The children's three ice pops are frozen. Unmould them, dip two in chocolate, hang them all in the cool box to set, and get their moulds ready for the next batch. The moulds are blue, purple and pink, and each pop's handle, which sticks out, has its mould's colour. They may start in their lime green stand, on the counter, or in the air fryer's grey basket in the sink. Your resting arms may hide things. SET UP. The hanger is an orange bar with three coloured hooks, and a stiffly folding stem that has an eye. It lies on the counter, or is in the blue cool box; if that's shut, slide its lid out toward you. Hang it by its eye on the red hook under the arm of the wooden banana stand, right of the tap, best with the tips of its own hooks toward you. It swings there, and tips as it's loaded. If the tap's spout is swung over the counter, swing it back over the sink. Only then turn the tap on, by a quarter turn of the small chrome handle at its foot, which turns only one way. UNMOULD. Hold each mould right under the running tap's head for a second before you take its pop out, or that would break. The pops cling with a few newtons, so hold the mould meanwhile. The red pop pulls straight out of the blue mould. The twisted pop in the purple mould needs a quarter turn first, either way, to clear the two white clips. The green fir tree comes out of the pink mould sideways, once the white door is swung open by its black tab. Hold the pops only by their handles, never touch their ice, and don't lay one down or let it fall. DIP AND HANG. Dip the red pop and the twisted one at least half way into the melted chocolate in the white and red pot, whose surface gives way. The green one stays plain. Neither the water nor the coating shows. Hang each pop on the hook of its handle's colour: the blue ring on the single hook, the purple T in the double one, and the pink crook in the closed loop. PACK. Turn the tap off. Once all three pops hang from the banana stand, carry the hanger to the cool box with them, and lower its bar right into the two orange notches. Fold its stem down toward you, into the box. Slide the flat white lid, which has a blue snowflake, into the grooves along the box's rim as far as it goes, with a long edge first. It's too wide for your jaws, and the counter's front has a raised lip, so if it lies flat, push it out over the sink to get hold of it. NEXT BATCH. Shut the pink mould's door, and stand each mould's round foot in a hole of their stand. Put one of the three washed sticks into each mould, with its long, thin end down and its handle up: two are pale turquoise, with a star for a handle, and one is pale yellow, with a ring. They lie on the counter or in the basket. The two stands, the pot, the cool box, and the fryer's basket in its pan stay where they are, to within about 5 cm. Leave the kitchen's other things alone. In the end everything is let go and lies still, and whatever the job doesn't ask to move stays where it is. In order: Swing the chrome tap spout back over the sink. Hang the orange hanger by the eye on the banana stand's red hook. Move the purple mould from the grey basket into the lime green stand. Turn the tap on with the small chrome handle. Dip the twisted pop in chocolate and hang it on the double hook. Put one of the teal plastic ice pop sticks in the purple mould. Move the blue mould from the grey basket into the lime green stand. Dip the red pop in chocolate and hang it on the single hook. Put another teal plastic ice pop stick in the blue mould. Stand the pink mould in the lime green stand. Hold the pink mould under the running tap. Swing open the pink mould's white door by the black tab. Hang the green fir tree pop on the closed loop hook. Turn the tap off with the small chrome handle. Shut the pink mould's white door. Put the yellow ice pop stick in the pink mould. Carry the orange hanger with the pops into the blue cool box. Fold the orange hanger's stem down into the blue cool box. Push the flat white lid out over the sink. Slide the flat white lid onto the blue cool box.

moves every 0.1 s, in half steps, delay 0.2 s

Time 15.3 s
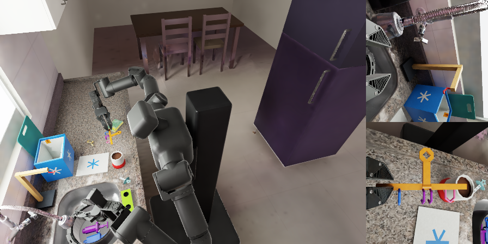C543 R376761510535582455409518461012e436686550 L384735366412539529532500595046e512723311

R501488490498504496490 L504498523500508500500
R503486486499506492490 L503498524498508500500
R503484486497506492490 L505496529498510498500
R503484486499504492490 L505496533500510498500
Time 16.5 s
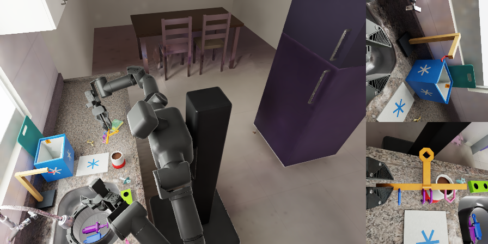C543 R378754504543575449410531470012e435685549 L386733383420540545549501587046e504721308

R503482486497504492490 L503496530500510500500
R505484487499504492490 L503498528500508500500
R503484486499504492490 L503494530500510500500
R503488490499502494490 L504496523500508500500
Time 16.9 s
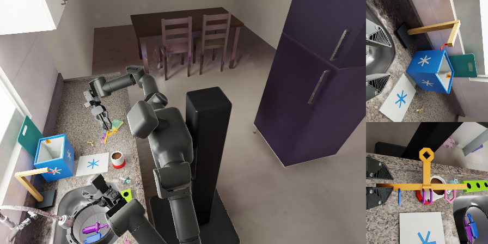C543 R379751501545571447411537474012e434684549 L387732388424541550555501583046e499722308

R503490490499504494490 L502496520502506500500
R505490487499506492490 L503498526500508498500
R506488485497504492490 L503498528500510498500
R504488484497504492490 L501494528500510500500
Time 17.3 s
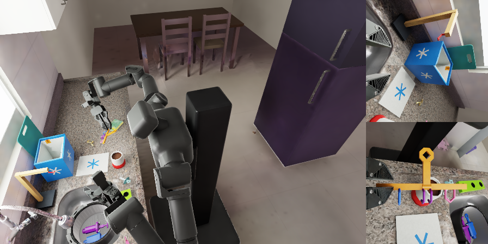C543 R380749499547569445412542477012e434683549 L388732394427541555560501580046e496723308

R505490487499506492490 L501498528500510500500
R505490487499506490490 L503496530500510500500
R506488485499504492490 L503496528500508500500
R503492490501502494490 L502496520500506500500
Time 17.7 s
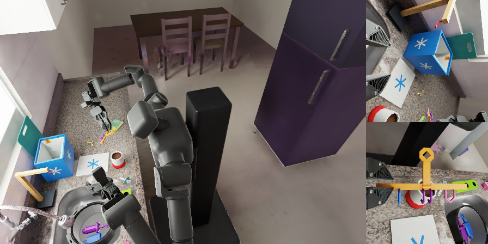C543 R381747496549565442414547480012e433683548 L389731399431541560566501575046e491725309

R505494487499502494490 L502498522500508498500e480496500
R506494485497504492490 L503498526500510498500e476498501
R506496483499506492490 L503496528500510500500
R506496483499506492490 L503496530500508500500
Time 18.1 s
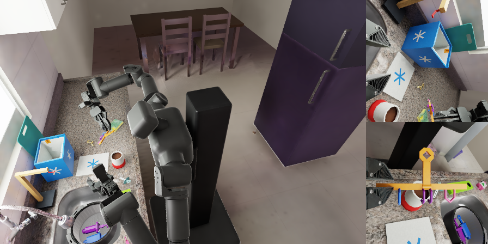C543 R382746494551562440416550481012e432682548 L390731404434542563569501572046e487725310

R506492483497504492490 L503498530500508498500
R506494483499504490490 L503496530500510498500
R506496483499506490490 L503496530500510500500
R505498488499504494490 L502496522502508500500
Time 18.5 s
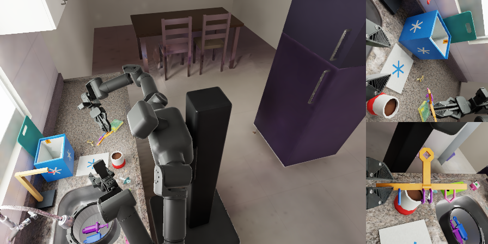C543 R383745490552558437419556484012e431681548 L391730410440543567575501567046e481727312

R506500485499504492490 L501500508
R509498475499508488490
R511500471499508486490
R511500471497508488490
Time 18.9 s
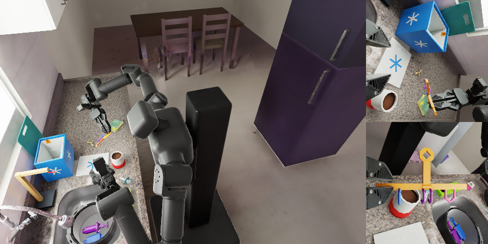C543 R384744487553554434422561487012e430680547 L391729414443542570578500563046e478727313

R509500475499506488490
R509500475497506488490
R509500473497506488490
R511502473499508486490
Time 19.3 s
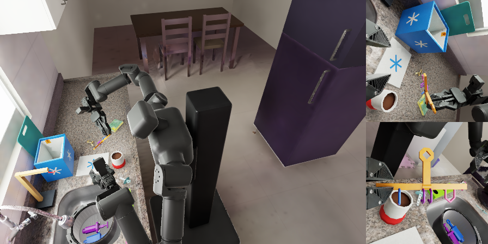C543 R385744481554548431427568490012e428678546 L391730414443542570578500563046e478727313

R511500471499508486490
R511500473498506486490
R511500473498506486490
R511502473499508486490
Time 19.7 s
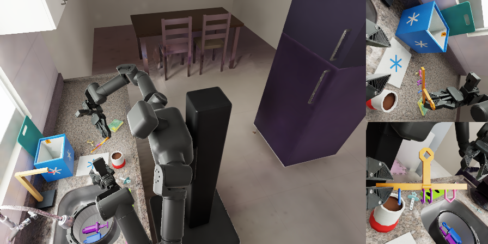C543 R387743475554542427433574493012e426677545 L391730414443542570578500563046e478727313

R511502473499508488490
R511500473499508488490
R511500473498506486490 Le497492494
R511500473498506486490 Le497492494
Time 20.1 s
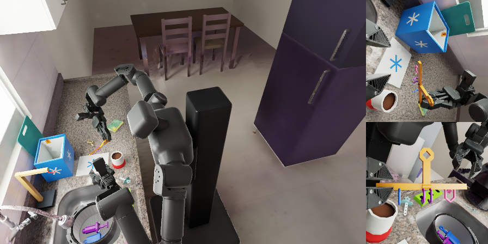C543 R389744470553536423440580497012e424676544 L391730414443542570578500563046e478727313

R509502473499508488490
R511500473499508488490
R511500471498506486490
R509500473498506486490
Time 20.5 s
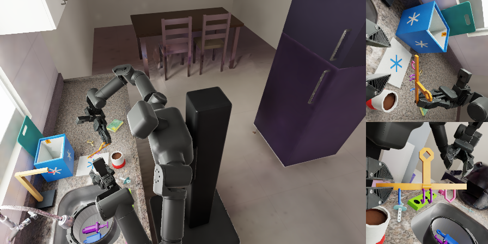C543 R390743464551530420448585499012e422675542 L391730414443542570578500563046e478727312

R509502475499508488490e494506497
R509502473499508488490e496508498
R511498471496508485490
R511498471498508486490
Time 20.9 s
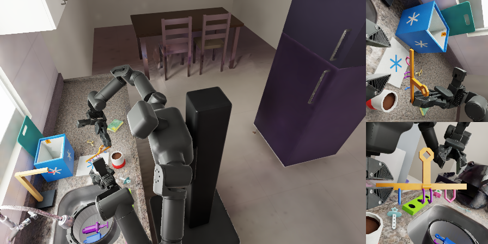C543 R392744459550525417455589500012e420675541 L391730414443542570578500563046e478727312

R511500473499506488490
R509498473497506488490
R509498473497508488490
R509500473497508488490
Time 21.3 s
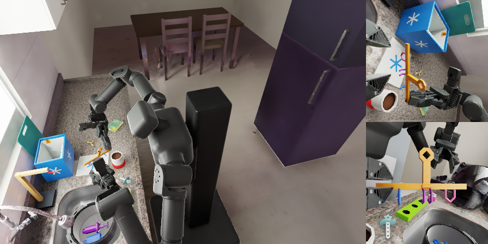C543 R394743453546518413465594501012e419676540 L391730414443542570578500563046e478726312

R511500471498506486490
R511502473498506486490
R511500473499508488490
R511500475499508488490
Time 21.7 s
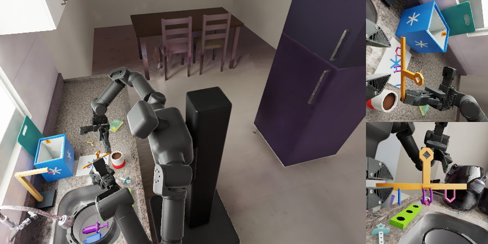C543 R395743447543512410474597501012e417677539 L391730414443542570578500563046e478726312

R510498477497506488490
R508502479497504490490
R508500479499504490490
R508500481499506492490
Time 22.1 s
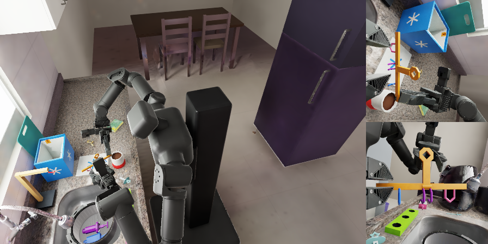C543 R396743442539508408482598501012e416677539 L391730414443542570578500563046e478726312

R507500487499504494490
R505500488499504494490 Le496492496
R503500486499504494490 Le497492494
R505500487499502494490
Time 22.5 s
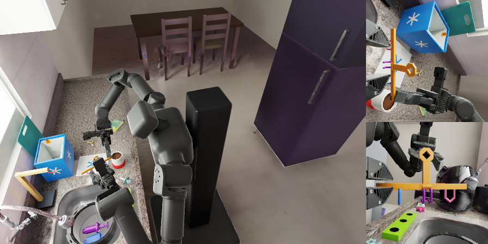C543 R397743438536505407488599501012e416678538 L391730414443542570578500563046e478726312

R505500488499502494490
R505500490
R505500490500502496490
R503498490498502496490
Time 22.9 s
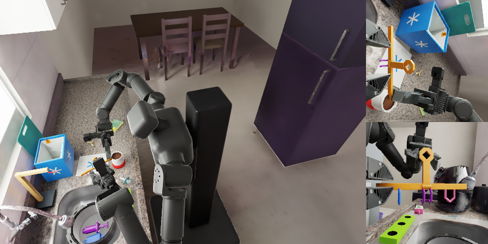C543 R398743436534503406491600501012e415678537 L391730414443542570578500563046e478726311

R505498492498502496490
R505498492
R503500494500502496490
R501500494498502496490
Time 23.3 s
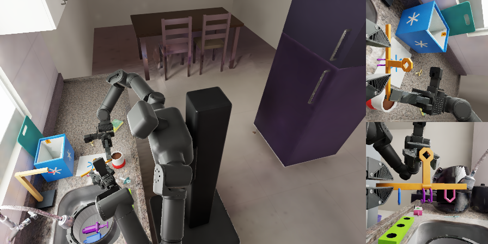C543 R399743434533502406494600500012e414679537 L391730414443542570578500563046e478725311

R503500492498502496490
R503498492
R505498492500502496490
R503498492
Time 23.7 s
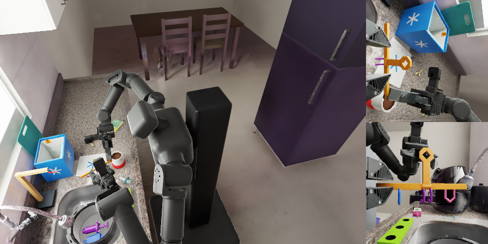C543 R399743433531501405496600500012e414679537 L391730414443542570578500563046e478725311

R503500494498502496490
R503500492
R505500494
R502498498
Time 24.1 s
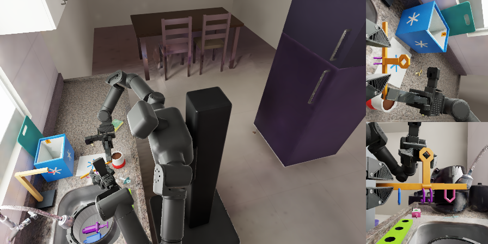C543 R399743432530501405499600500012e414679537 L391730414443542570578500563046e478725311

hold
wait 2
L493504507
L488508515
L488508517500498500500
